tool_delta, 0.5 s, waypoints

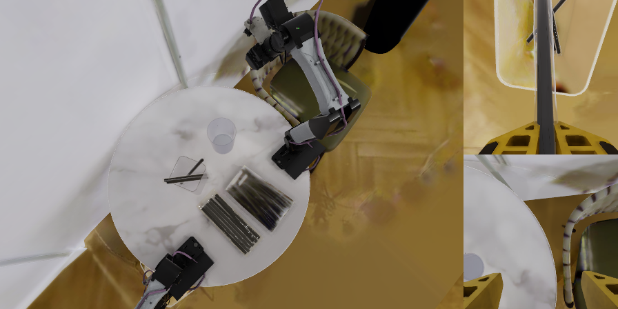R 89 804 536, -32 90 30, 72 2 69, 60. L -299 1415 -289, -1 100 -3, 71 3 70, 8. Camera 1112, 0 97 25, 100 0 0

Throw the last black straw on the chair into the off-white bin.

R500500500 L502508501497501500495
